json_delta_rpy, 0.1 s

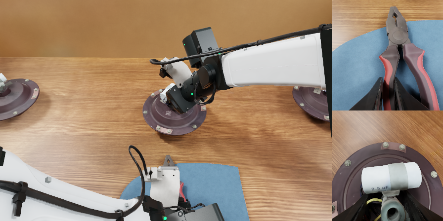R 442 -6 87, 43 43 -79, 74 -67 3, 39. L 188 15 21, 66 2 -75, 2 -100 -2, 15. Camera 1 -1 531, 67 3 -74, 3 -100 -1

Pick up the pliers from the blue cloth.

{"right": {"rotation": {"roll": 0.2, "pitch": -0.2, "yaw": 0.0}, "grip": 0.30}, "left": {"position": {"x": -0.4, "y": -0.6, "z": 5.3}, "rotation": {"roll": 1.6, "pitch": -3.4, "yaw": 0.0}, "grip": 0.00}}
